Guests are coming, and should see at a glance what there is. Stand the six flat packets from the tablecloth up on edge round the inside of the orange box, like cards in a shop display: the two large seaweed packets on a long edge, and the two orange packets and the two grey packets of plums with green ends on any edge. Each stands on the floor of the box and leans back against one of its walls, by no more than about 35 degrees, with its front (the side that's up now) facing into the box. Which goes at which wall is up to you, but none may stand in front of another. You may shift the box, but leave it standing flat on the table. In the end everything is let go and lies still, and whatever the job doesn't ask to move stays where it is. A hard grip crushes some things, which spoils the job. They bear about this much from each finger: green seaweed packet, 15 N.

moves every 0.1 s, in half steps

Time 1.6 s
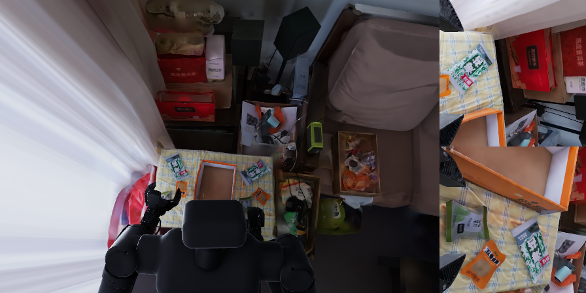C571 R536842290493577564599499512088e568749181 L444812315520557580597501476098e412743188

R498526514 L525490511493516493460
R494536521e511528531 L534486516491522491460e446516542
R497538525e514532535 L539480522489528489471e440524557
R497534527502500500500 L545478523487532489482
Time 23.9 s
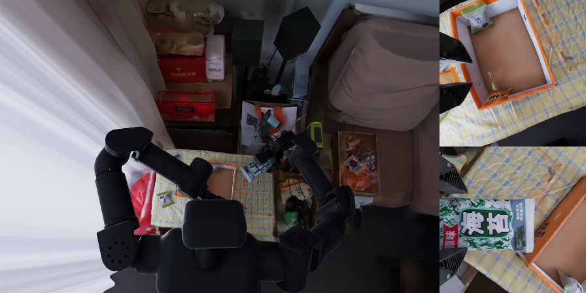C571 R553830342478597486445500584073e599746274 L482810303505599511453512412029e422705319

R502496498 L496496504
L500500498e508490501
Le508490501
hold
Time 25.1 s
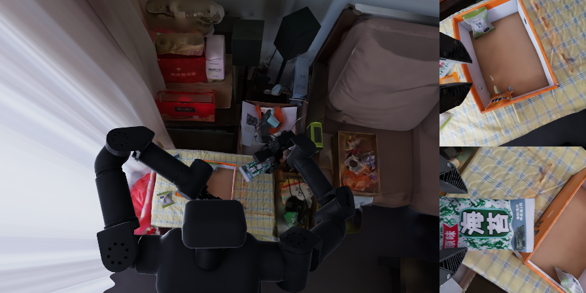C571 R550829340475595481452505588073e598747273 L482809304506599515450516415029e423702319

R425480474471536511500 L497484512514510496500e508466501
R408476468465542514500 L496482515518512496500e510458501
R399472465461546514500 L494478521522514496500
R398472465461548514500 L493478513520516496500
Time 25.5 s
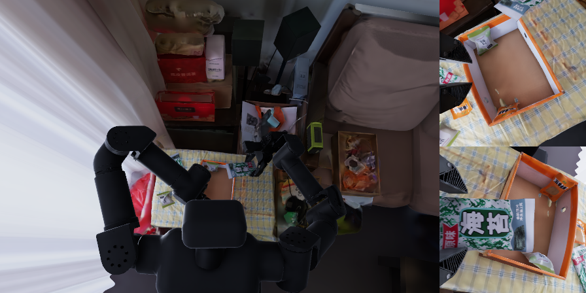C571 R532824334458585468481527595073e592752274 L482805307512595527444529423029e424697319

R395472463462548516500e474518505 L496478515519516494500
R397472463461548514500e474516503 L496478517519514494500e506470499
R404472466461546512500 L494478517522514496500e512466499
R398470465462548516500 L494478517522516496500
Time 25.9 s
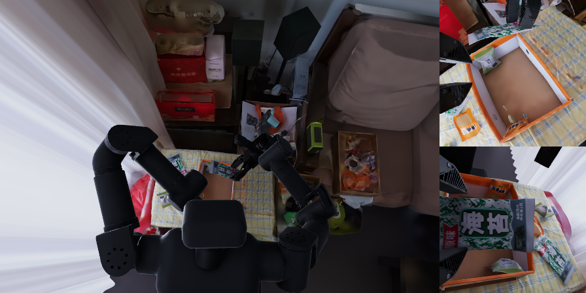C571 R512817326437569464511553584073e585757274 L482800311520589540438543435029e425693319

R401472465461548514500 L491480513520516496500
R408474468463544514500 L494480515520514496500
R414474471467540514500 L494480515520512496500e512478499
R437482477475530511500 L495486513516510496500e516472498
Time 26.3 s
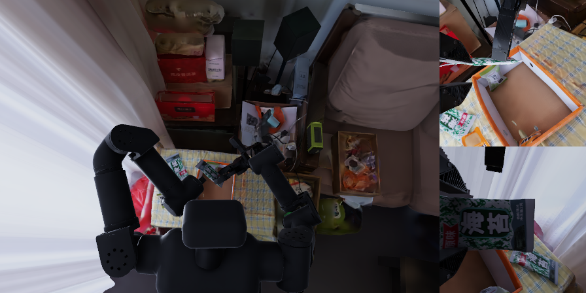C571 R494813320422555470528573562073e574765269 L481796314528582550434554448029e426691319

R452484483483522508500 L493490513512510499500
R471492493491514505500 L502502514508508497500
R481494496494508505500 L504514518506504497500
R494500499e504498502 L507530523e517508504
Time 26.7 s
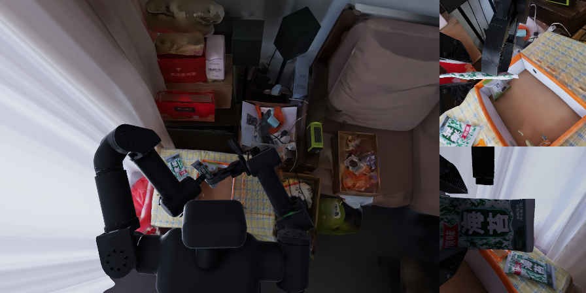C571 R489811318417549474530579553073e568768265 L482797317532578553433559454029e428690319

Re511494505 L513542525e523512506
R507502505 L509536523
R502500504 L506528515
L503516508500500502495
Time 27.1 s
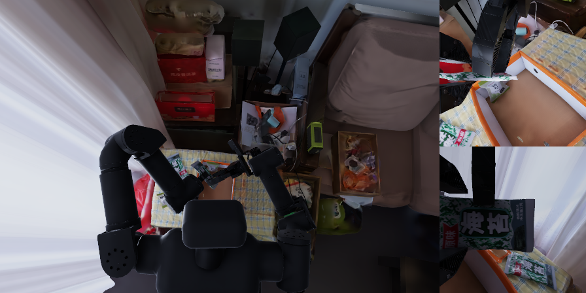C571 R489811318417549474530579553073e570768266 L484803322532578554433559454028e431692320

L500508502500500502495
L500504500500500500492e490510499
L500502500500500500492e488508499
L500500498498500500492
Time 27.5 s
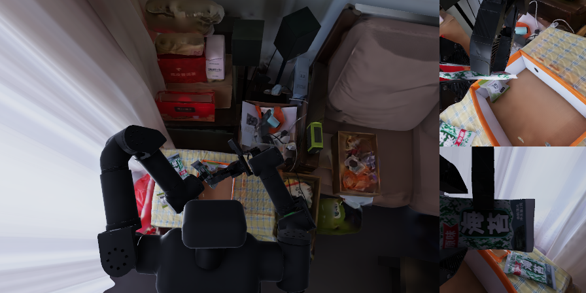C571 R489811318417550474531579553073e570768266 L484804322532578554433558455020e430694320

L500500498498500500492
L500498500500500500492
L500500500500500500493
L502498502500500500494
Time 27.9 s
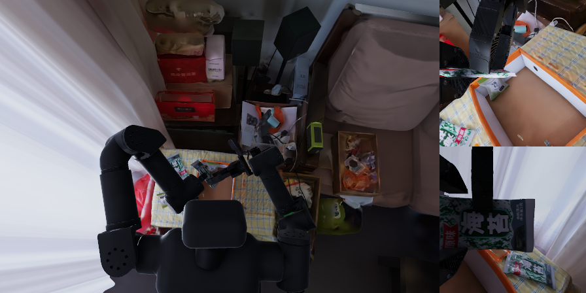C571 R489811318417550475531579554073e570768266 L484804321531579553432558454011e430693320

hold
L502498502
hold
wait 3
R506498501500500498522
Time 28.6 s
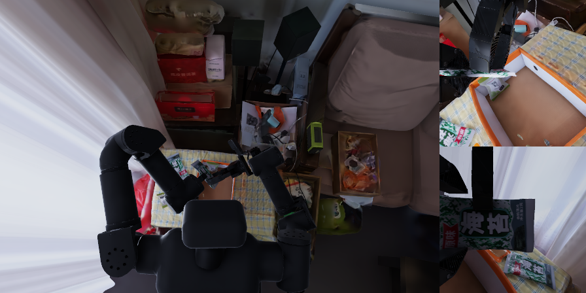C571 R489811318417550474531579553075e570767266 L484804322531579553432558454009e430693320

R510494503500500498522
R529482511502500500517 L498502498498502502500
R544470517504500502507 L496504496496504504500
R559468526510502503500 L495506492492516515500
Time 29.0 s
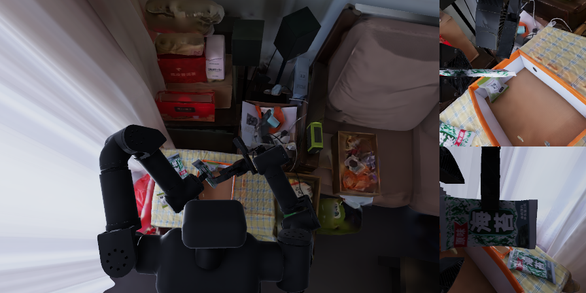C571 R496808320417550475531578554095e575766266 L485804321532580550430556455009e432689319

R563466525517502504500 L495506491485526524500
R565476523521504504500 L492504497481536532500e531398474
R558484518523506506500 L488504499480544538500e530402466
R556486516525506507495e551492448 L484510500478544541500
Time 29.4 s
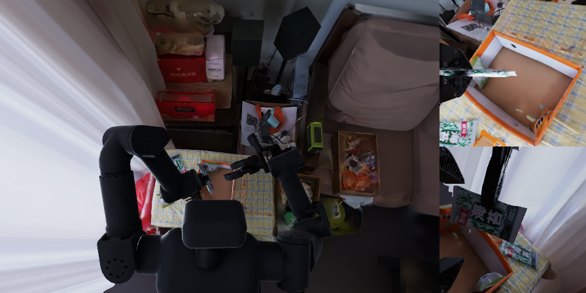C571 R507803324415551484531571564095e583764261 L486806318525592531412535468009e438673315

R558486514525506507495e551490448 L484516504478546541500
R562488517525508503492 L487524506480546540500e525490493
R558488516525508505492 L488530503478544541500e502530514
R550490513521506506492 L495532494477536533500
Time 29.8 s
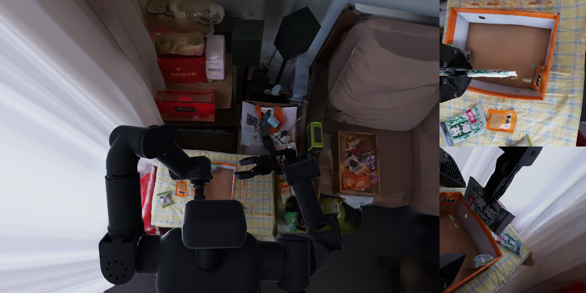C571 R519800329413548499531558576086e591763250 L483811317501600508400500501009e445670314

R543492507517504504492 L500528498483532526500
R527492505512502503492 L498520496488522517500e492548519
R516496502506502501492 L500514496493510509500e480540516
R506496499502500502492 L498508496496504504500
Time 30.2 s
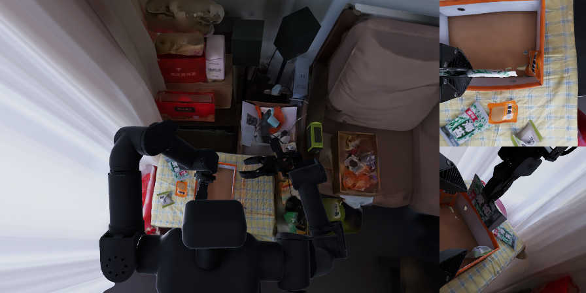C571 R524800330412547504531552579076e593762246 L483815317491600501402491515009e444677317

R502496500500500502492 L498504496
R502498500500500500492 L496500498
R502498500500500500492 L496500498
R500498500500500500492 L494502499
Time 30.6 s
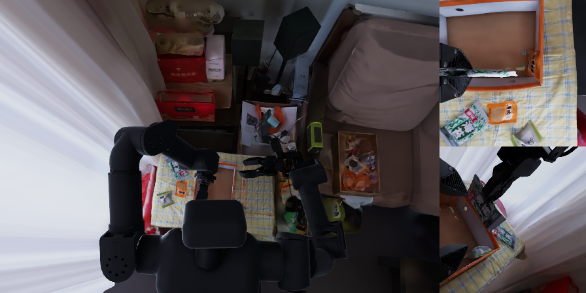C571 R524799330412547504531553579066e593762245 L483815317490600501402490516009e444678317

R500498500500500500492 L496502498
R500496500502500500492
R500496500502500500492
R500500500500500500492
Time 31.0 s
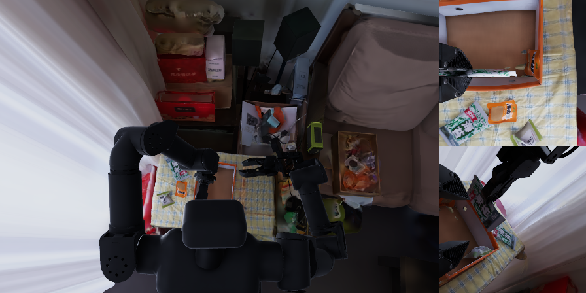C571 R524799330412547504531552579056e593762245 L483815317490599501402490516009e444678317

R502502500500500500492
R500500500500500500492
R500500500500500500492
R500500500500500500492
